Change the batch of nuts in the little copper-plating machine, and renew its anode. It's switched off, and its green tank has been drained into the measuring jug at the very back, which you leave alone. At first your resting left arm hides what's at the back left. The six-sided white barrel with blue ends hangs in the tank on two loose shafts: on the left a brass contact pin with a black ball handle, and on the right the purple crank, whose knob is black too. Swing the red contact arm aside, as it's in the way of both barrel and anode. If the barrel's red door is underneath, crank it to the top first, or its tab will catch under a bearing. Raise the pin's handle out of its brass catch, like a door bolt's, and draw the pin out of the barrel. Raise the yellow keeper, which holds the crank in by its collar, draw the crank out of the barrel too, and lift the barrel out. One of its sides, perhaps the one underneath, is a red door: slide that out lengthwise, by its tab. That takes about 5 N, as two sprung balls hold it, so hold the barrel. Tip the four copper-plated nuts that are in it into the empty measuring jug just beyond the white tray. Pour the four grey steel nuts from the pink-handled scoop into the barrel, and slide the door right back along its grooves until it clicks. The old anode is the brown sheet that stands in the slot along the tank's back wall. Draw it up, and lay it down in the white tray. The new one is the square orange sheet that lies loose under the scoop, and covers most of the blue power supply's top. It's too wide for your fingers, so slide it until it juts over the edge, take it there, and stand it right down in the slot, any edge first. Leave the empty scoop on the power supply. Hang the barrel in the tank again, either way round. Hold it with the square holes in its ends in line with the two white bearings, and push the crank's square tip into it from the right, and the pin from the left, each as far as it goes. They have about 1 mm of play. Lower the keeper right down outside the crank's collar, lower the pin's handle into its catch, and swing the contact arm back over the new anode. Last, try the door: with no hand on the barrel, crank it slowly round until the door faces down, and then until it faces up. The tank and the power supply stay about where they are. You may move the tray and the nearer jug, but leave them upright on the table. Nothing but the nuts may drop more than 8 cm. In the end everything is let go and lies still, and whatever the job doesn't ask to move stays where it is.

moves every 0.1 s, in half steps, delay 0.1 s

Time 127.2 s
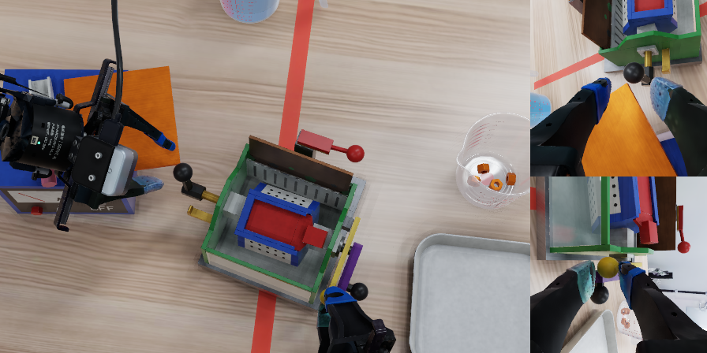C570 R516708286474531591512407535018e559654215 L477696318578562502468543416033e424636275

R499520494
R499520492491498495500e489502491
R501520492491500495500e491502491
R501518490492502499500
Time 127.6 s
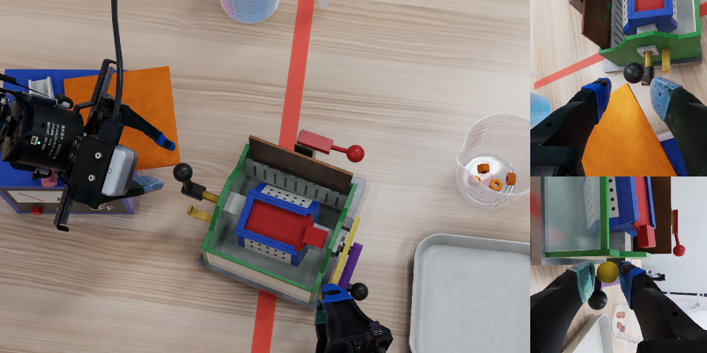C570 R516708287473529592511406533019e557655215 L477696318578562502468543416033e424636275

R503518490492500499500
R503516490492500499500
R503516490494500497500
R503516490494500497500
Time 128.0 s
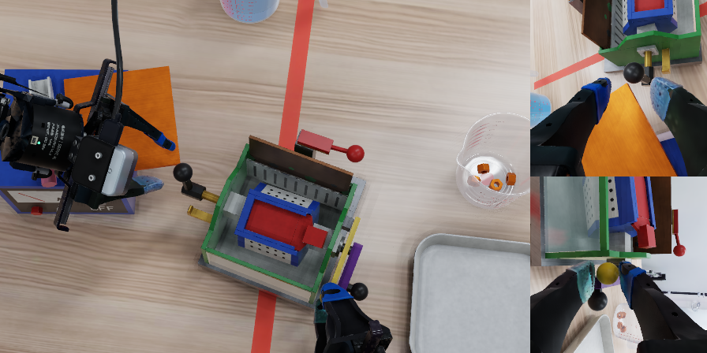C570 R516708287473529592511406533019e557655215 L477696318578562502468543416033e424636275

R503516490494500497500
R503516490494500497500
R503516492494500497500
R503516492494500497500
R503516490494500497500
R503516492494500497500
R503516492494500497511
R503516492494500497511
R519500472490502499540
R532482452488504499534
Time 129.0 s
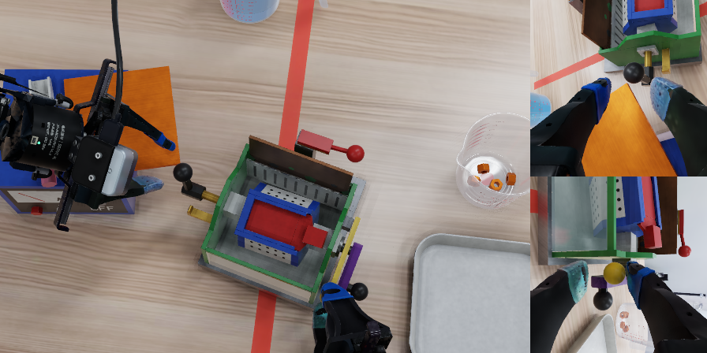C570 R516710284473535590511409539043e559653214 L477696318578562502468543416033e424636275

R545456476482504502520
R548440514475506507500e559450487
R546426545477508507500e553458504
R536430546477508507500
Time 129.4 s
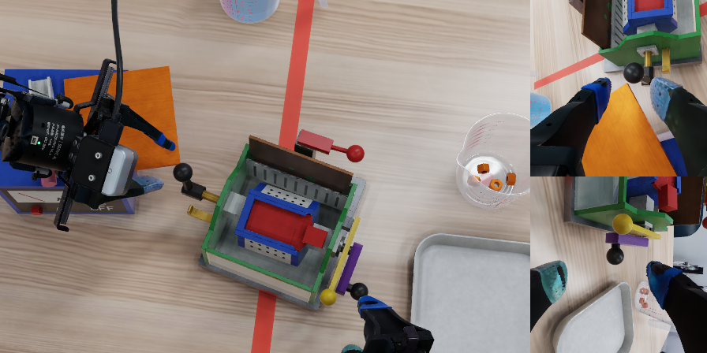C570 R526705281477556579514421560063e567646211 L477696318578562502468543416033e424636275

R516436548475508509500
R505440556477510507500
R484442564479510509500
R468448566479510511500
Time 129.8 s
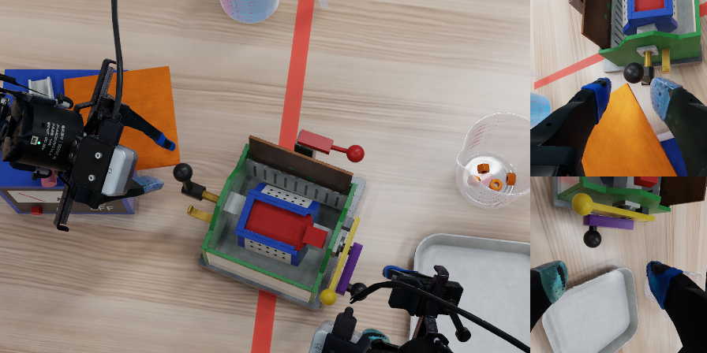C570 R528699286480577561521443579063e569646217 L477696318578562502468543416033e424636275

R448452573479510513500
R438458574479510513500
R455464560493508511500e474524572
R456472552493506509500e483510573
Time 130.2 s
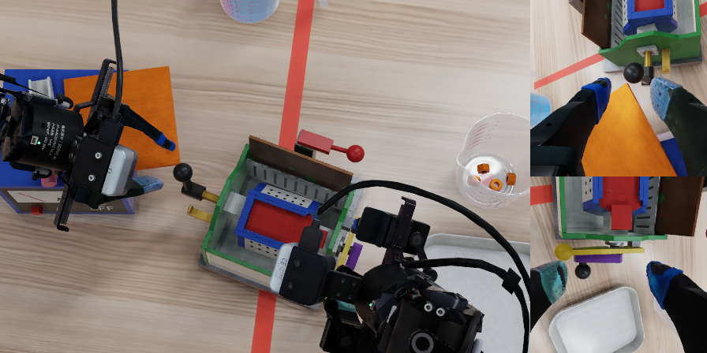C570 R517693296475585546529461587063e561655229 L477696318578562502468543416033e424636275

R459486541484504504500
R449480546487504508500
R454486540487506508500e476496571
R466490536487506508500e488486568
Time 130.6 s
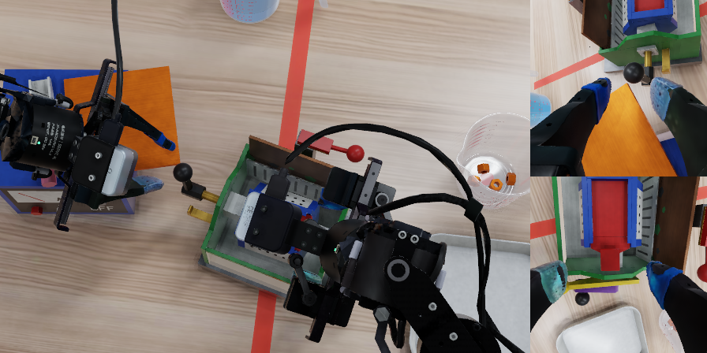C570 R509693300473591532531477592063e556656241 L477696318578562502468543416033e424636275

R480492535488506503500
R486492532492506503500
R487490524498504504500e504484534
R496492519496506502500e514478533
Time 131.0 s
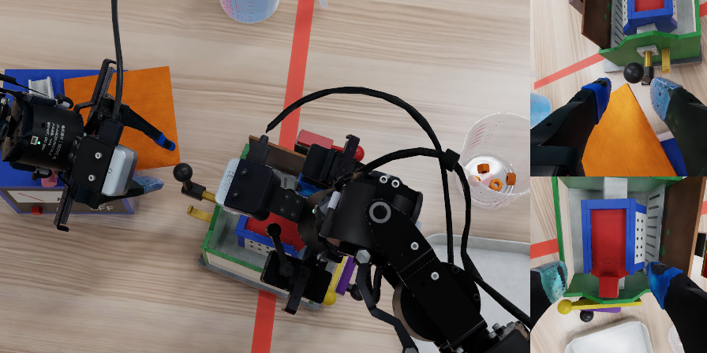C570 R505694303471593522532487594063e554654250 L477696318578562502468543416033e424636275

R509498521492506501500
R513500523492508503500
R508500519492506503500
R502500520491506505500e508478529
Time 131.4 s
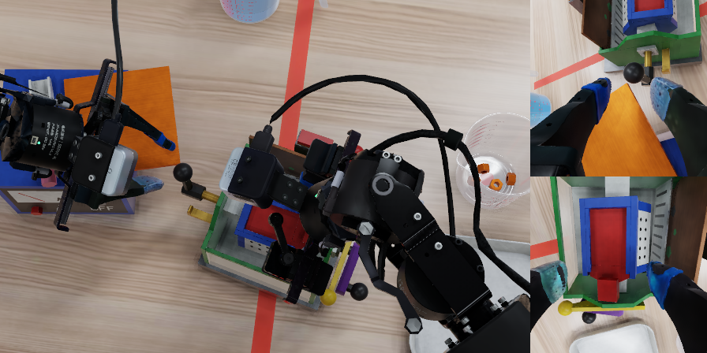C570 R507697304470595513533497594063e555652254 L477696318578562502468543416033e424636275

R503494522496506502500e512476529
R507490521504506498500
R504488516506506499500
R500488514506504501500
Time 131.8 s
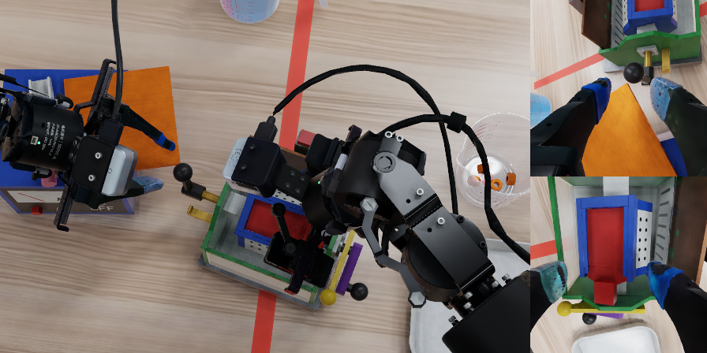C570 R507697305470595510534501594063e556650257 L477696318578562502468543416033e424636275

R500490514506504501500
R499490512506504501500
R501492510
R499494506
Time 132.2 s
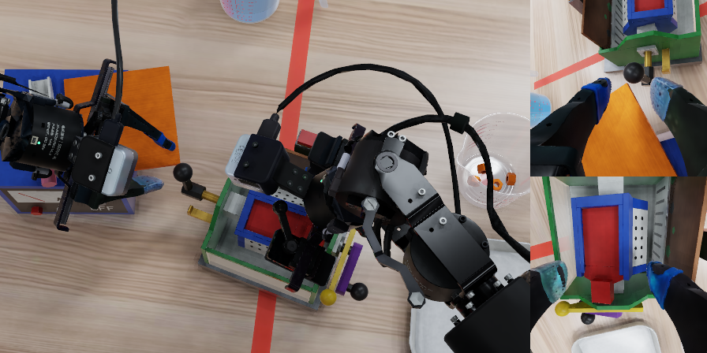C570 R508697306470595511536500593063e556649257 L477696318578562502468543416033e424636275

R498494504
R498496504
hold
hold
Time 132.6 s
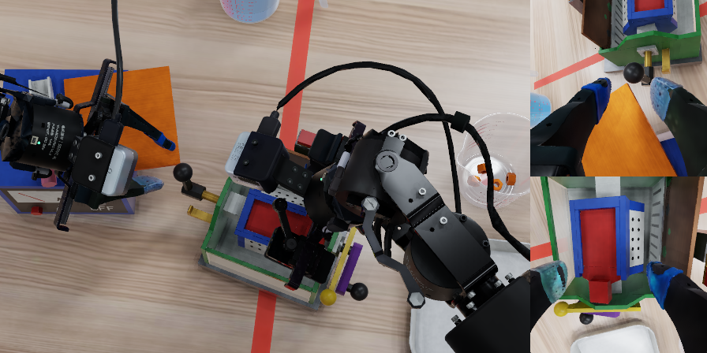C570 R507696306470594512536499593063e556650257 L477696318578562502468543416033e424636275

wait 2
R493504495511498489500
R487508490521496477500
R475510479523494475500
R473514477521494477500
R478520487510494487500
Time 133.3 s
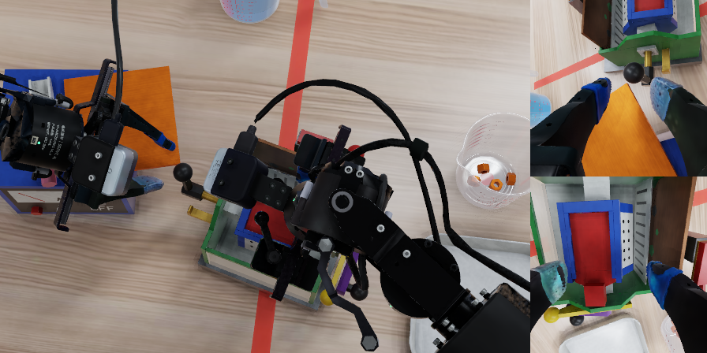C570 R505697306486594531533475591063e554651256 L477696318578562502468543416033e424636275

R487526492
R496524498
R500522498500500498500
R495514495500500500467
